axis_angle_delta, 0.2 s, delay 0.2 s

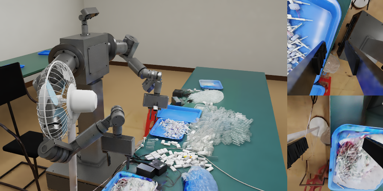R 407 -532 83, 0 -1 -100, 100 3 0, 96. L 409 27 105, -11 -12 -99, -91 -39 14, 30. Camera 936 -1617 900, -32 88 -34, 94 34 0

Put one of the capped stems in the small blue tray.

left position: -1.6 -9.6 -1.3; rotation: -0.06 -0.52 -0.85 10.6; gripper: 2.9
